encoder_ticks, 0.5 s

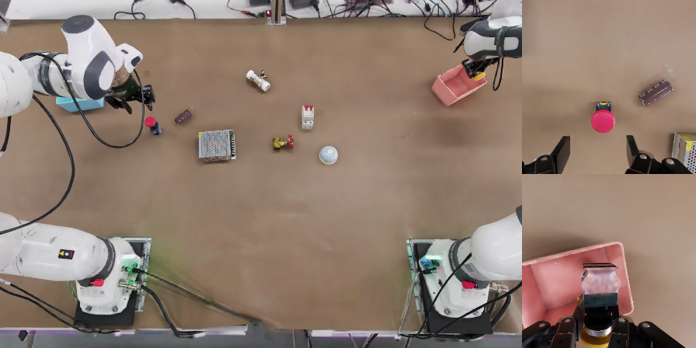R joints -2 28 -10 -106 -15 136 -16, 631 -693 111, -1 -25 -97, 29 -93 23, 30. L joints -6 -1 -2 -141 -3 140 -17, 467 446 155, 0 -1 -100, 16 -99 1, 60. Camera -69 40 1031, 33 2 -94, 0 -100 -2
2026,2366,1938,843,1876,3595,1864,30,1975,2037,2020,447,2015,3646,1850,60

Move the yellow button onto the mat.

2051,2350,1940,829,1882,3583,1917,0,1975,2037,2020,447,2015,3646,1850,60
